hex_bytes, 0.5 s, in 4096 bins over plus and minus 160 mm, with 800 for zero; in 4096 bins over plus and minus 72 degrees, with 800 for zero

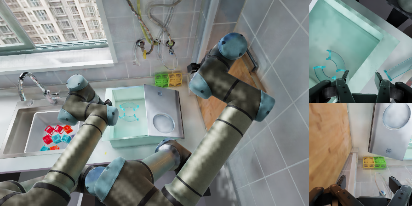R 196 629 566, -5 87 49, -100 -1 -8, 88. L -283 890 483, 14 99 3, -76 13 -64, 56. Camera 1266, -2 84 54, 100 2 0

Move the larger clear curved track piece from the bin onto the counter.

80080080080080080000089338EAA577D7684205C5
